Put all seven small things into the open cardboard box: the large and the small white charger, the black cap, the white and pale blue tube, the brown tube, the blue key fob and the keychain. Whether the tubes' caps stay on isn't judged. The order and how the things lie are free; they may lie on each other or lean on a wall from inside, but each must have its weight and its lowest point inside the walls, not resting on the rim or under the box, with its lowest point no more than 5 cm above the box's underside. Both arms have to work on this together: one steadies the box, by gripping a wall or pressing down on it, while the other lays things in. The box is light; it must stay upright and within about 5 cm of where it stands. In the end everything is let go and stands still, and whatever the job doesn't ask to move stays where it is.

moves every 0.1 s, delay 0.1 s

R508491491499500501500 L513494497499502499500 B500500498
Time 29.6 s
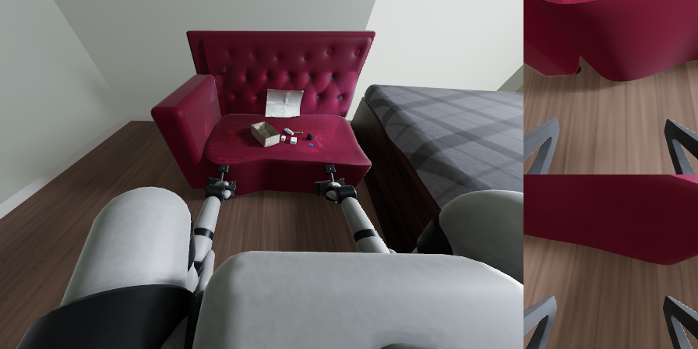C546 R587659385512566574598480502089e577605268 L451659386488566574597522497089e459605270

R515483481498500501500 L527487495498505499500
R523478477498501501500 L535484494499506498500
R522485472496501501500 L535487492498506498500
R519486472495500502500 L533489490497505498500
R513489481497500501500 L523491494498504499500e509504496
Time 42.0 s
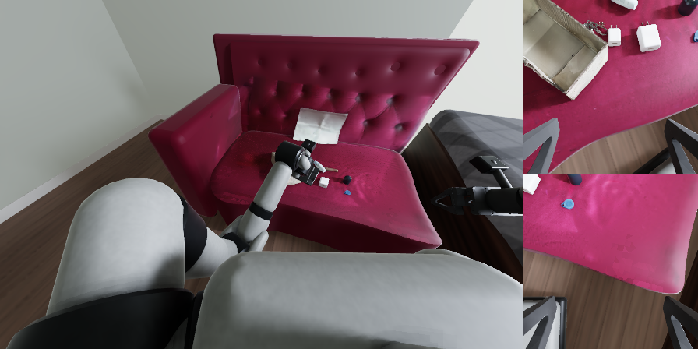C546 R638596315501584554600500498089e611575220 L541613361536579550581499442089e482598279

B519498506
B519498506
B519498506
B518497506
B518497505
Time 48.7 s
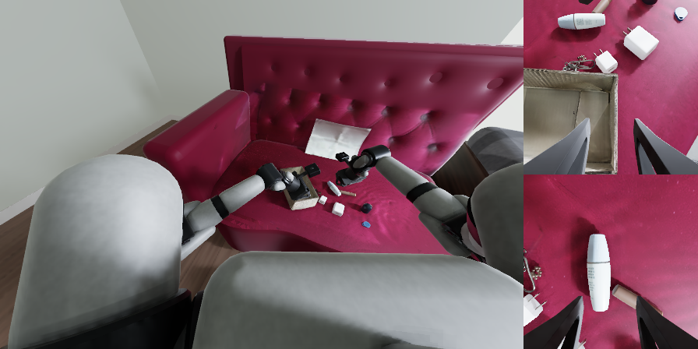C546 R594641372501594535596489526044e602573279 L546630348568571516523499403036e447586286

R493502507 L500503498
R495502504 L499502498
R496501502 L499501498
R497500501
R498500501
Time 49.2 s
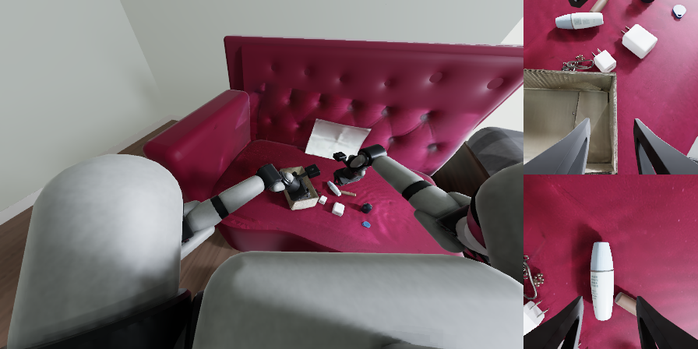C546 R592642374501594535596489527044e600572281 L546631348569571515522500402036e447586286

R498500501
R498500501
R498500501
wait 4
R499513502500499500500 L500510499
R497526503500497500500 L500521497
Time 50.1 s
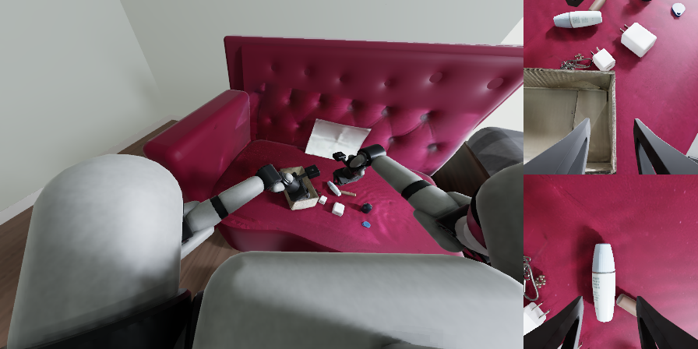C546 R592643375500593536595489528044e599572282 L546631348569571515521500402036e447586286

R497529500 L499526497
R497527498 L500525496
R499519499 L501518498
R498516498 L503513499
R498509498499500501460 L503507499499500499463
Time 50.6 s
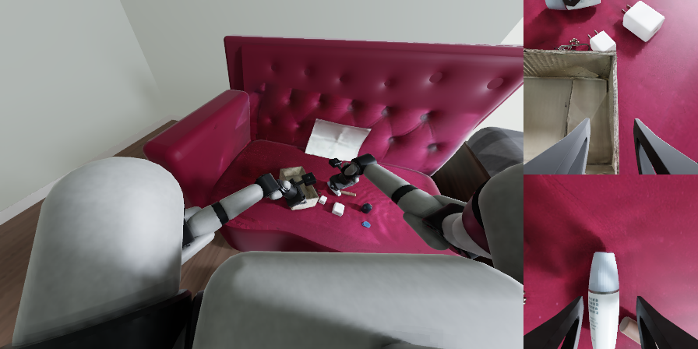C546 R591653376500593536595489530044e596575284 L545641348568572515520501402036e447588285

R499504498499500501460 L502504498499500499463
R500502499500501500471 L502501499499499499479
R500502499500501500475 L501501499
R500502499500500500476 L501502498
R500502498500500500476 L501502498
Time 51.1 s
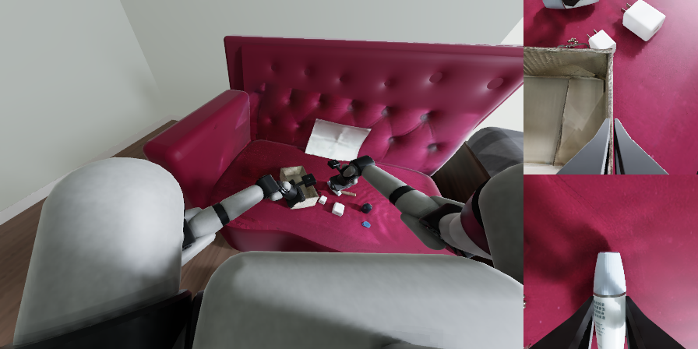C546 R591655376499593536595490530025e595575284 L545642348569571515520501402003e448588284

R502494499 L501502498
R501487498
R502480499
R504479501
R504481501
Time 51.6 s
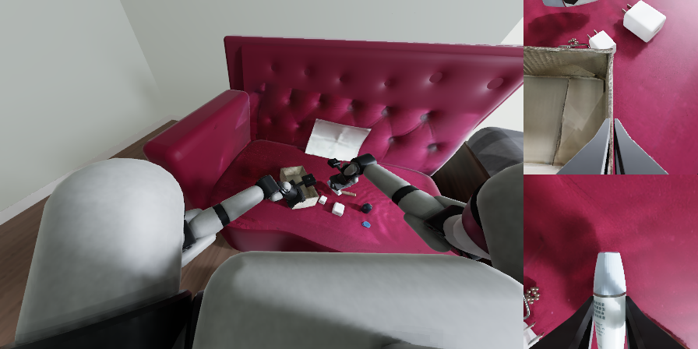C546 R589651375498594535595491531025e597575283 L545642348569571515521501402003e448588284

R503484501
R503486502
R504487502
R503488502
R503487502
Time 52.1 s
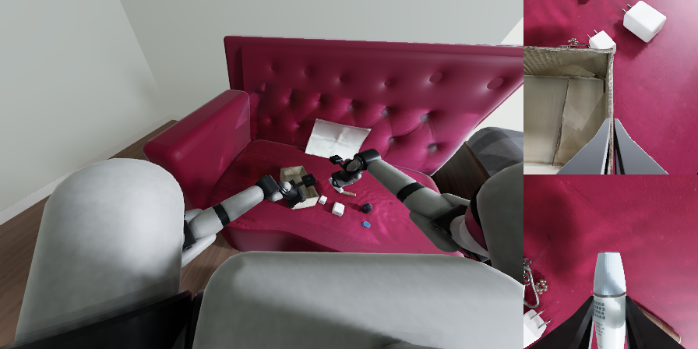C546 R590647375498594535595491531025e599573282 L545642348569571515521501402003e448589284

R503487503
R503489502
R503492502
R502495501
R502496501
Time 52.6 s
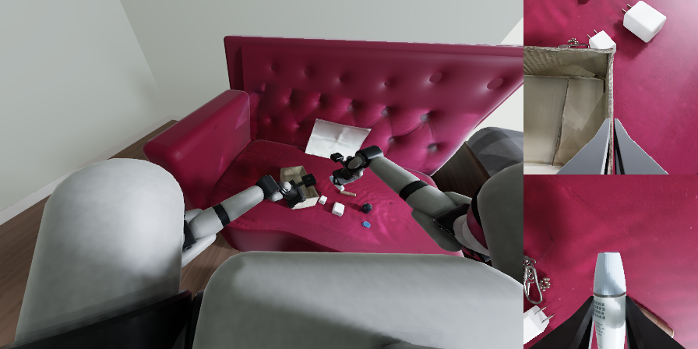C546 R590644375498594535595491531025e599572282 L545642348569571515521500402003e448589284

R502496501
R502496501
R502496501
R502497501
hold
hold
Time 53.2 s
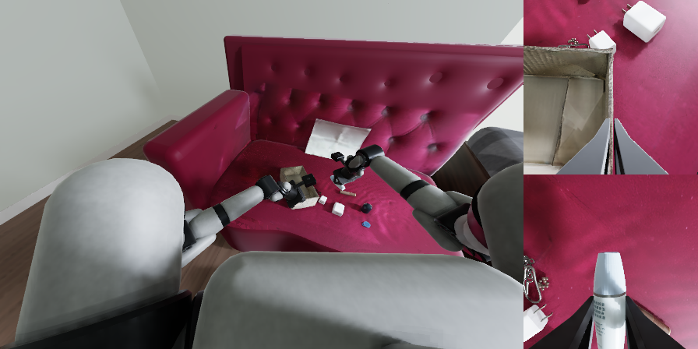C546 R590643375499594535595490530025e600572282 L545642348569571515521500402003e448589284

hold
R489492503500496499490
R478484505500492499490
R467481509502489499490
R465485510502488499490
R470492507501489499490
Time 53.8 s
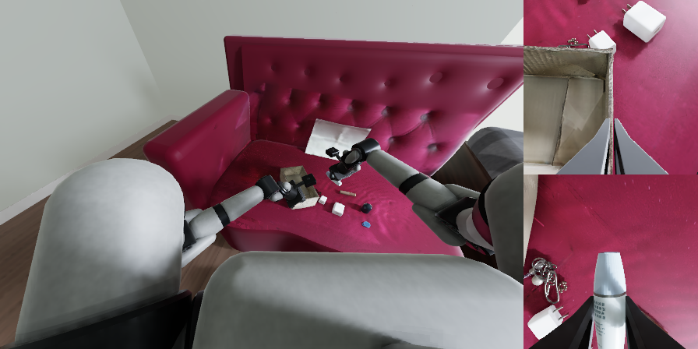C546 R583637378497593536591487540025e599569284 L545642348569571515521500402003e448589284

R467495507501488499490
R465496509502486499490
R464497510502487500490
R467499509501488499490
R466500510502487499490
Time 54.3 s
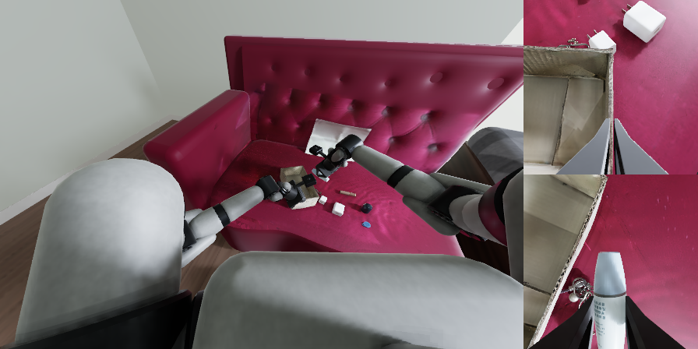C546 R568635381492593536580484558025e595565289 L545642348569571515521500402003e448589284

R463499509502487500490
R463499509502487499490
R462499509501487499490
R463499508501487500490
R466506508502488500490
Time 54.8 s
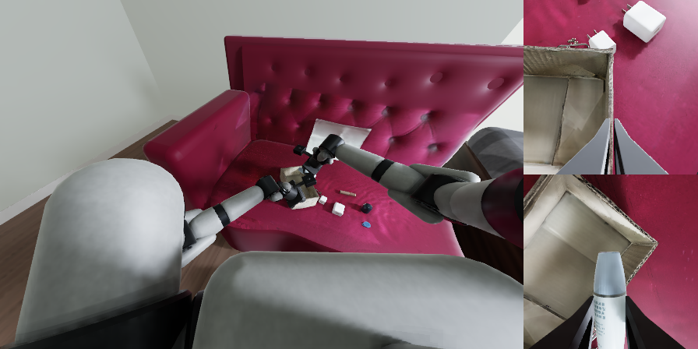C546 R551635385486592536565481573025e589563295 L545642348569571515521500402003e448589284

R473513506501491499490
R481514502500494499490
R487515500500496500490
R494516499
R497517498
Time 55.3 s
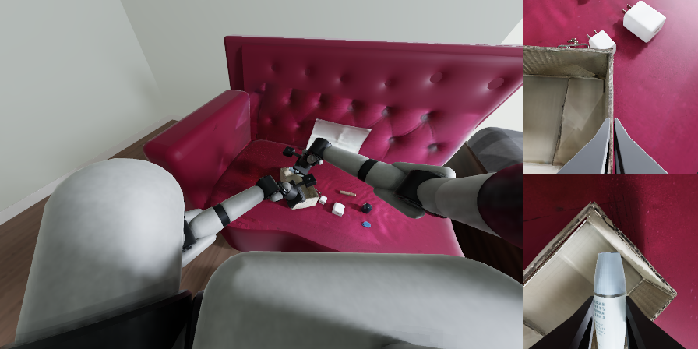C546 R543639388484592537557478579025e582564298 L545642348569571515521500402003e448589284

R496517497
R496512498
R495508499
R496508500
R497509500
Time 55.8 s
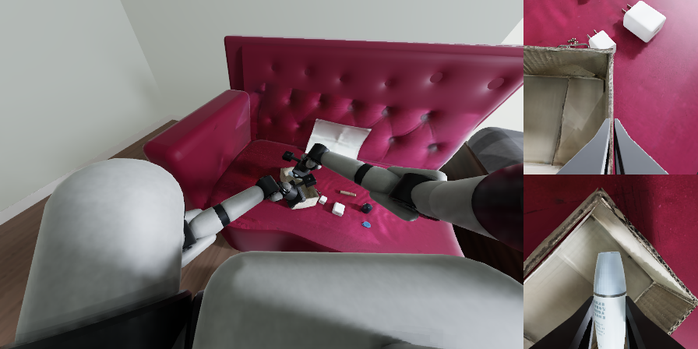C546 R543644388484592536556479580025e581566298 L545642348569571515521500402003e448589284

R497510499
R496509499
R496506499500499501514
R496503499500499501510
R497502499500499501508
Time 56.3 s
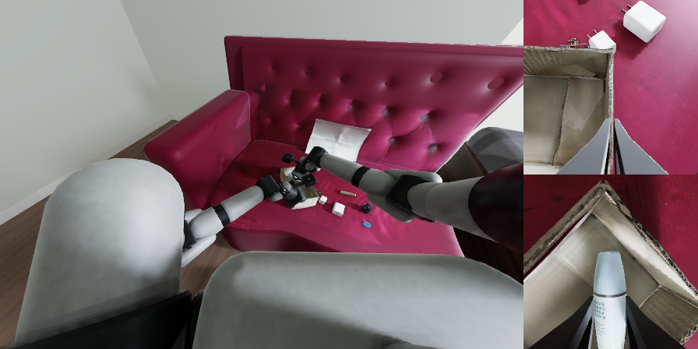C546 R542648388484592536556479580029e580567298 L545642348569571515521500402003e448589284

R497502499
R497502499
R497502499
R499502499
hold
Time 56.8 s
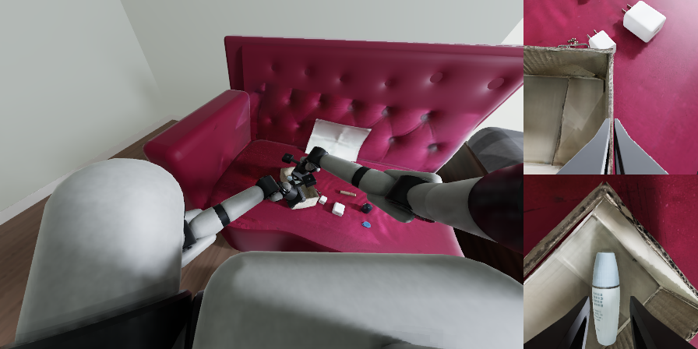C546 R542648388483592536556479580033e580567298 L545642348569571515521500402003e448589284

hold
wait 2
R499486500
R499472500
R511461496499499499500
R526456493498498497500
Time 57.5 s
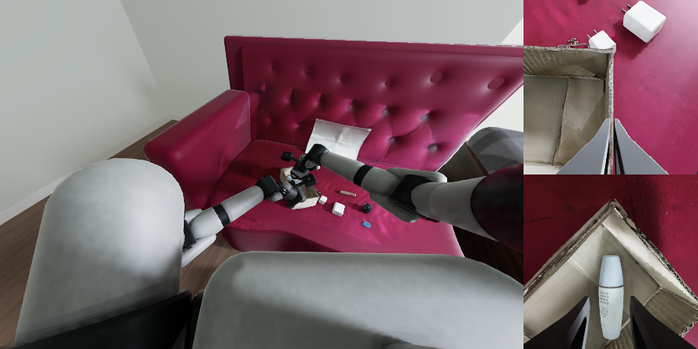C546 R540642387481592535555480581033e582566297 L545642348569571515521500402003e448589284

R539474489497497495500
R542491486496496495500
R540501482495495496500
R525502488497497497500
R523499490498497497500
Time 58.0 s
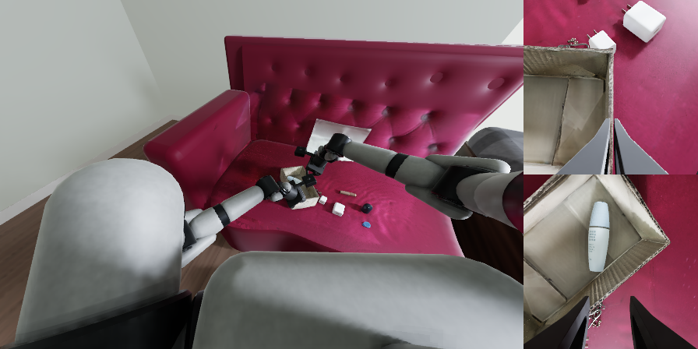C546 R556633380484595528549482586033e594555293 L545642347569571515521500402003e448589284

R525496487497495497500
R536497483496495496500
R528499490498498497500
R524499487498498497500
R522498481498495497500
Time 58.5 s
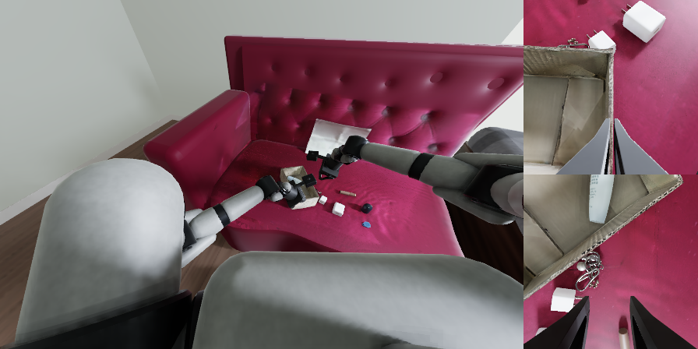C546 R568633374487596523542485589033e601550288 L545642347569571515521500402003e448589284

R531499477497495496500
R526499487498498497500
R522498485498498497505
R519498478497496498505
R527499471496496497500
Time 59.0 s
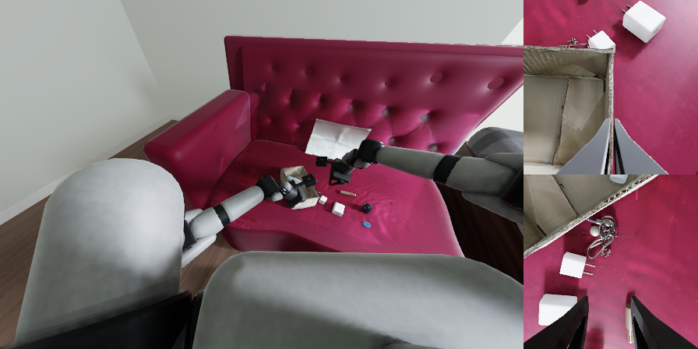C546 R577633365488598518535487593036e607545282 L545642347569571515521500402003e448589284

R523499483498498497500
R520498482498498497500
R517498477498496498500
R525499469497496497500
R521499481498498497500
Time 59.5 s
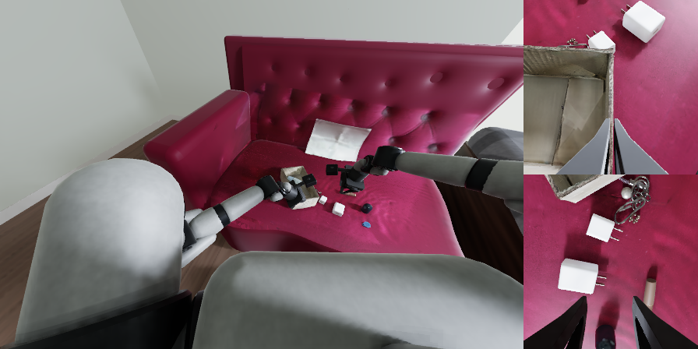C546 R586633353491599513528490596037e612539274 L545642347569571515521500402003e448589284

R520501482498497497506
R518503477497495498506
R527505469495496496500
R521503481497498497500
R517506484498498498500
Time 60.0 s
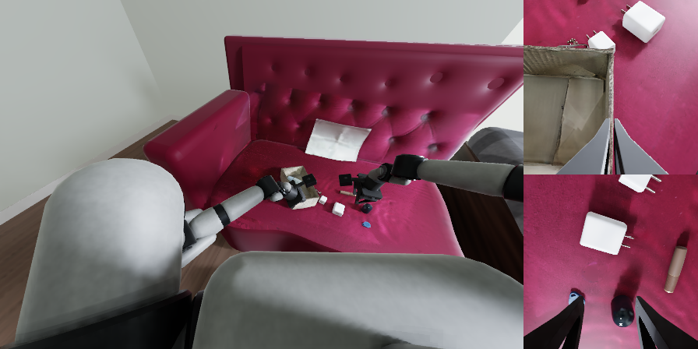C546 R596634343495600508522493597043e615534268 L545642347569571515521500402003e448589284

R519511479498497498500
R525514474497497498500
R519511481498499498500
R515509488499499498500
R514509490499498498500
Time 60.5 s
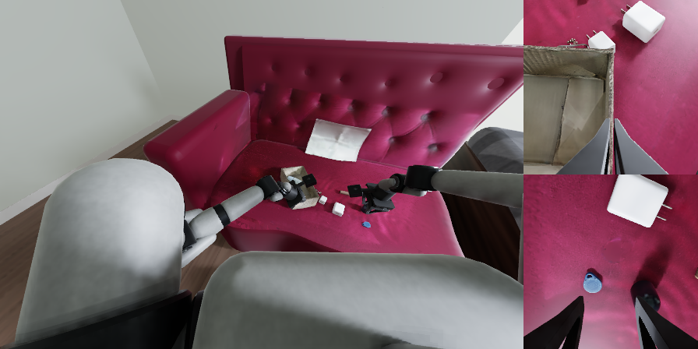C546 R604638334497600504516497599043e616532263 L545642347569571515521500402003e448589284

R516510488
R513509490499500499500
R510507492499499499500
R509505494
R509504494499500499500
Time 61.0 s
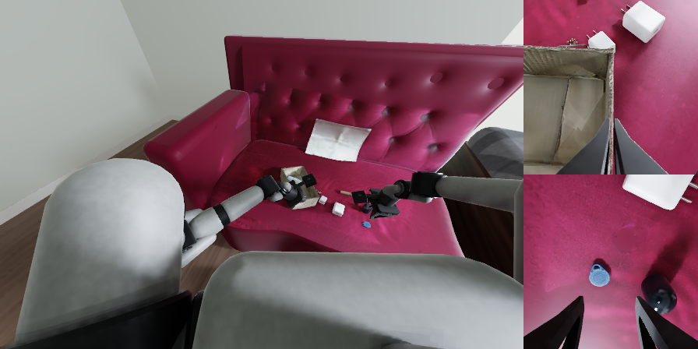C546 R608642330498600502513498599043e617533263 L545642347569571515521500402003e448589284

R509505494
R508505494499500498500
R508504495
R506503496
R505502497
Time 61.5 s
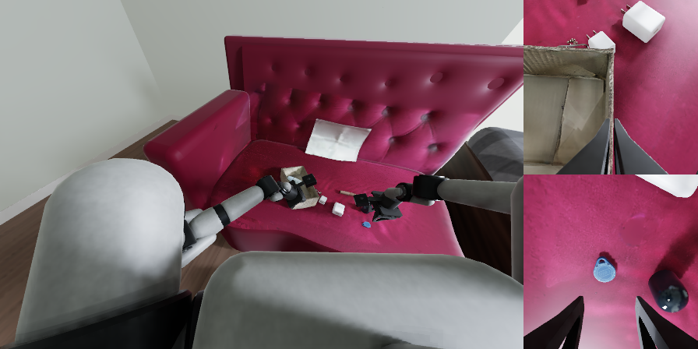C546 R611644328499600501512499599043e617533262 L545642347569571515521500402003e448589284

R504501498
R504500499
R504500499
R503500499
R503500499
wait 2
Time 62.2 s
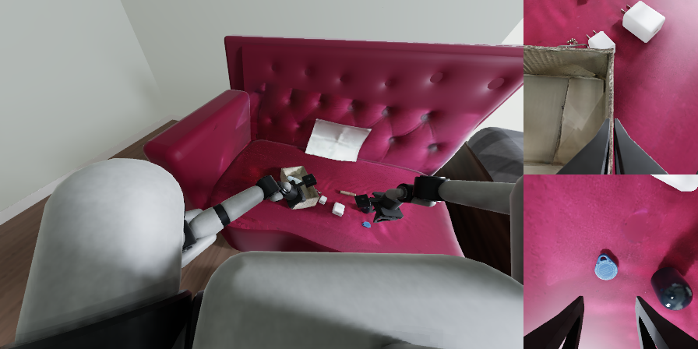C546 R611644328500600501513499599043e617533262 L545642347569571515521500402003e448589284

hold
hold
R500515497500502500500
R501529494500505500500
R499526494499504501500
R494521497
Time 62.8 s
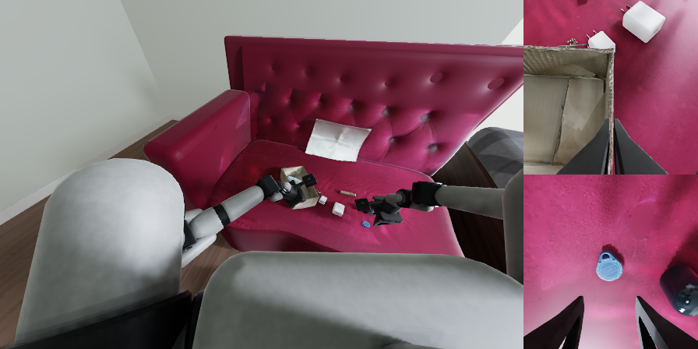C546 R613651325501600500516500599043e617536263 L545642347569571515521500402003e448589284

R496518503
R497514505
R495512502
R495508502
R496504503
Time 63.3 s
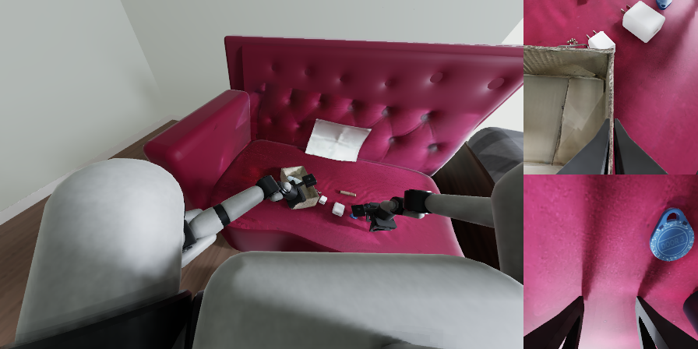C546 R613658325500600499518500598043e616542265 L545642347569571515521500402003e448589284

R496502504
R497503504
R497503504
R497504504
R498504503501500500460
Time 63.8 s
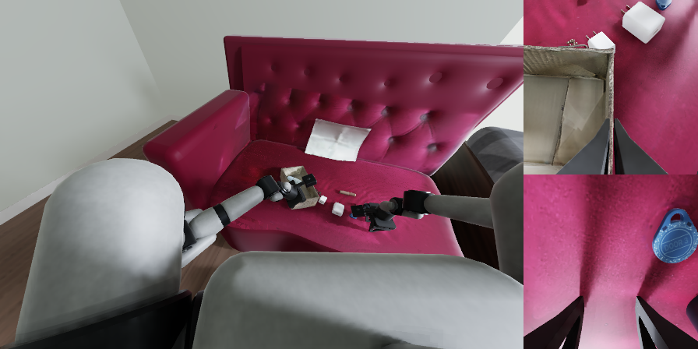C546 R615658324500600500517500599042e618542264 L547641346569571516522500402003e450588282

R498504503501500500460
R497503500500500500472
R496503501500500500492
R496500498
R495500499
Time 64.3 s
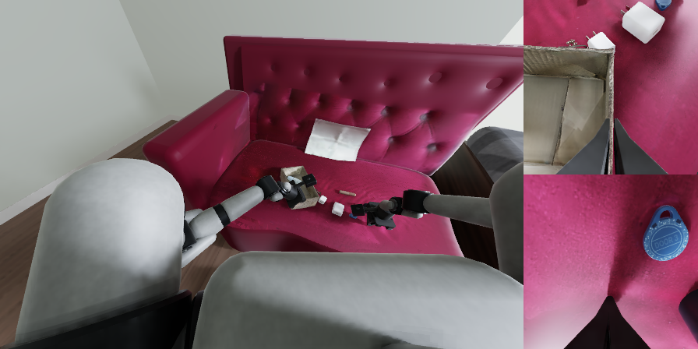C546 R615658326501600501517499599000e618543264 L547641346569571516522500402003e450588282

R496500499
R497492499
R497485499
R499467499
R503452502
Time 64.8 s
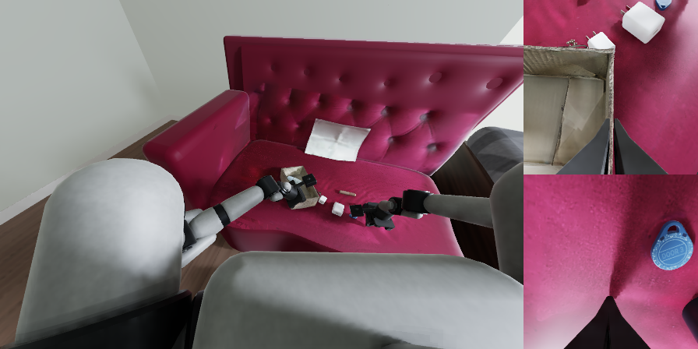C546 R613656324499600500515500599000e619541263 L547641346569571516522500402003e450588282

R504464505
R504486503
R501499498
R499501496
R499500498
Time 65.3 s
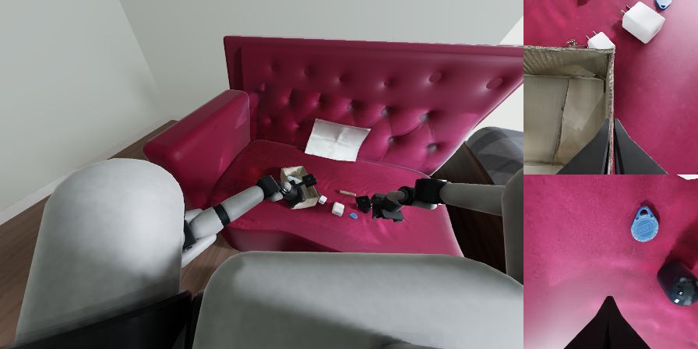C546 R614645326500600502515498599000e619533260 L547641346569571516522500402003e450588282

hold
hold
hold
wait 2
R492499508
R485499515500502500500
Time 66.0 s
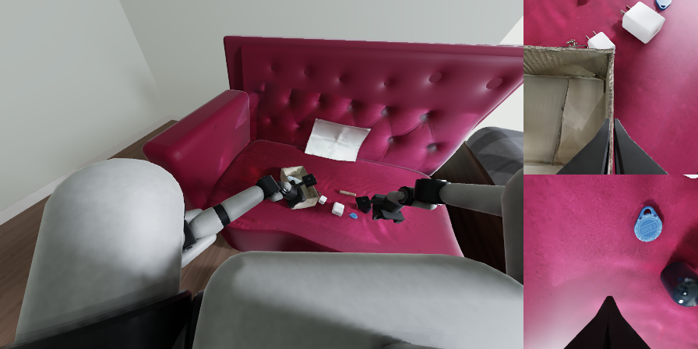C546 R614645325500600500517500599000e619533261 L547641346569571516522500402003e450588282

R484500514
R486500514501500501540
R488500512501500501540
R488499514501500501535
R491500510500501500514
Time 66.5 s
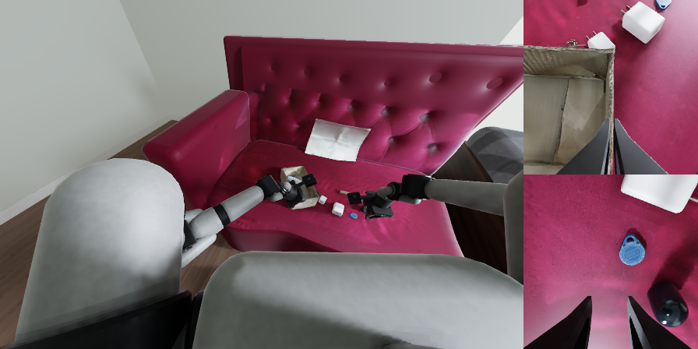C546 R608646330500600500518500598029e619537264 L547641346569571515522500402003e450588282

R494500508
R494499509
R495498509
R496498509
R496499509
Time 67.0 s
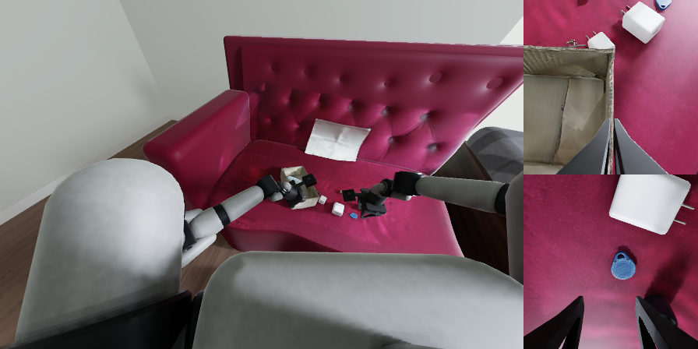C546 R604646333499600499520501598043e618539266 L547641346569571515522500402003e450588282

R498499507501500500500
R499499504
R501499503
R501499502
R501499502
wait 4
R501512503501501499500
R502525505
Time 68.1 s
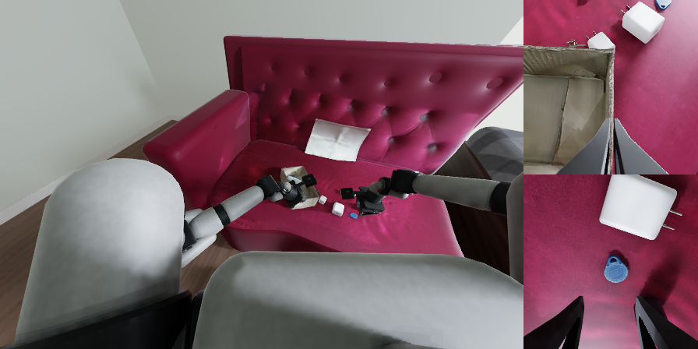C546 R604646335499600500520500598043e617541267 L547641346569571515522500402003e450588282

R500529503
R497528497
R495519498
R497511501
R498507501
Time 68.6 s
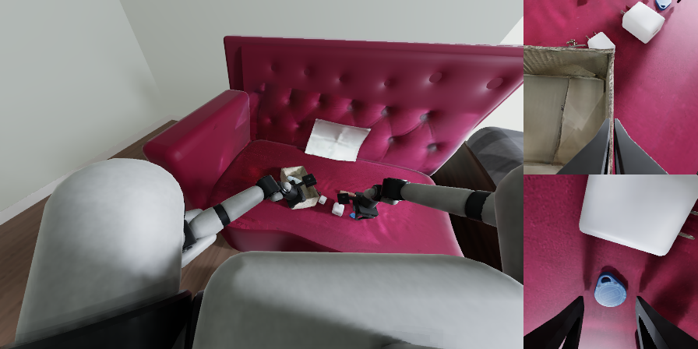C546 R605657336500600500522500598043e615548270 L547641346569571515522500402003e450588282

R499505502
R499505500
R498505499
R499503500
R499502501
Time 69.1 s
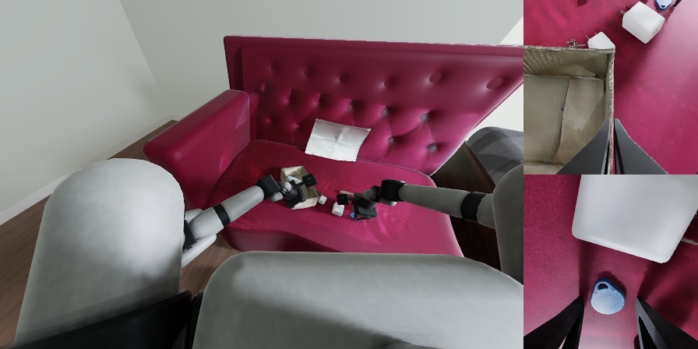C546 R605658337500600500522500598043e615550270 L547641346569571515522500402003e450588282

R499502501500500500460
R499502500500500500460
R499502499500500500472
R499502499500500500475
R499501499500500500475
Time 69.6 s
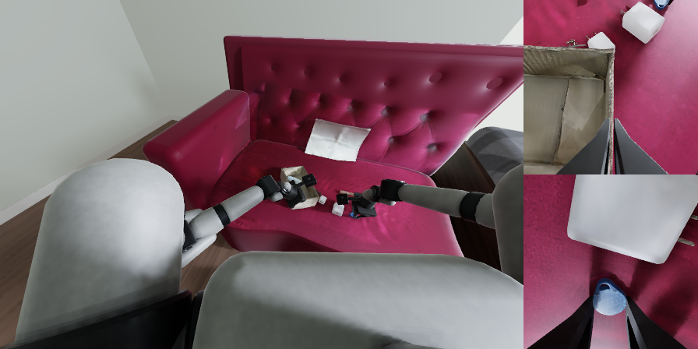C546 R605658337500600500522499598026e615550270 L547641346569571515522500402003e450588282

R499501499500500500475
R500494499
R500486499
R500468499
R504454499
R506466503
R506486502
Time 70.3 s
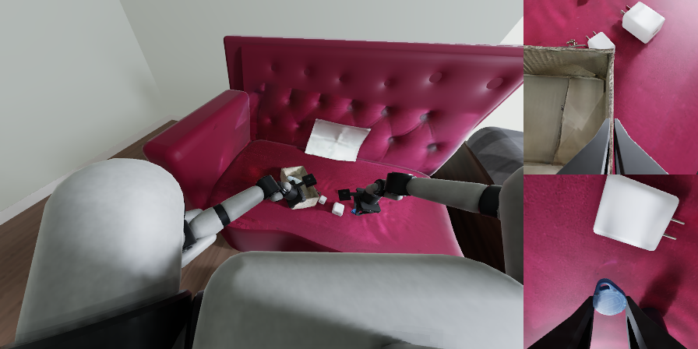C546 R603647337499600501520499598026e617543268 L547641346569571515522500402003e450588282

R503500496
R500503494
R501501496
R501500497
R500500498
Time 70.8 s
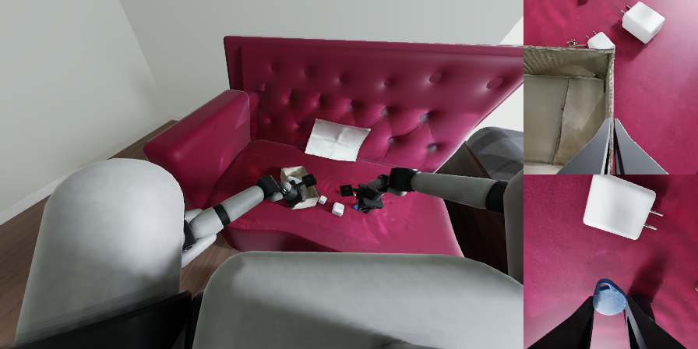C546 R604645338500600502521498598026e617541267 L547641346569571515522500402003e450588282

hold
hold
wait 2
R491493506500498501490
R482485512500497502490
R475482522501495502490
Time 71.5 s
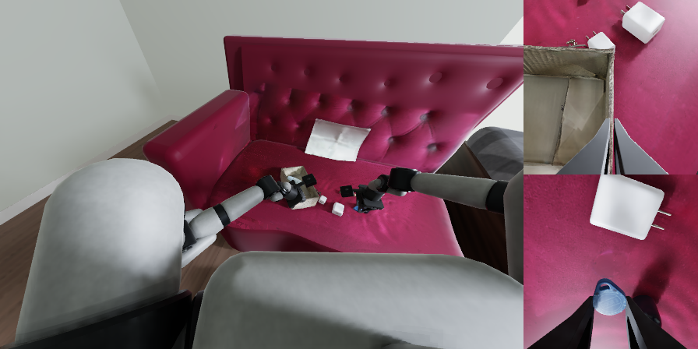C546 R603644337499600499521501598026e617541268 L547641346569571515522500402003e450588282

R470483530502494502490
R471485532502494502490
R484491520502497502490
R487495522502497502490
R484497529501495502490
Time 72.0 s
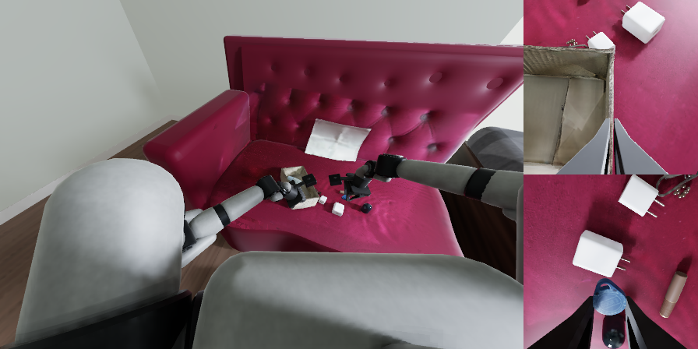C546 R591639348496600500515501599026e612543274 L545642347569571515521500402003e448589284

R476497536501493502490
R479497523501495502490
R481498523501496502490
R482498528501495502490
R476497535502494503490
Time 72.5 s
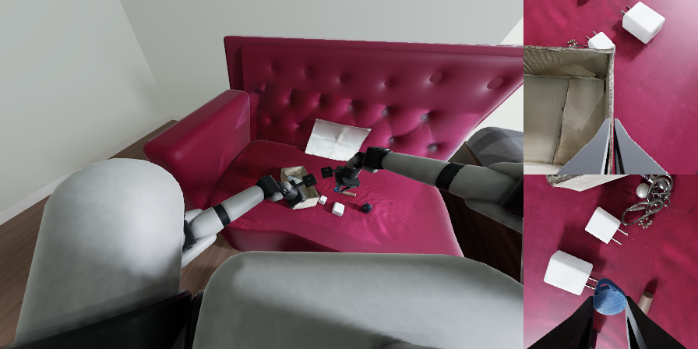C546 R585639358494600499509502600026e608548281 L546642347569571515521500402003e448589284

R480497523501495502490
R476498518501495502490
R472498520501494502490
R465498523501493503490
R458496517501493504490
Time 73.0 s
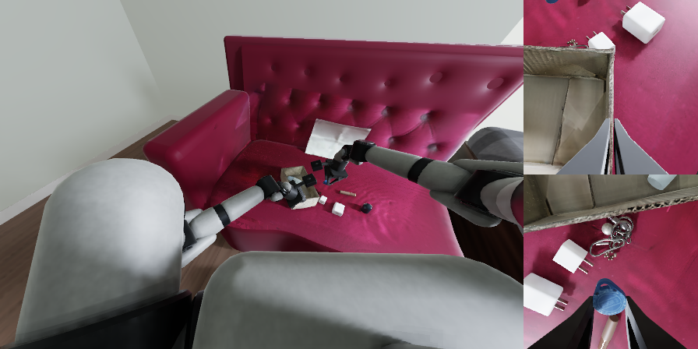C546 R576639369491600498502502600026e600554289 L546642347569571515521500402003e448589284

R458497510501493504490
R460498506501493503490
R461498502501493502490
R460498499501493502490
R459498497501493503490
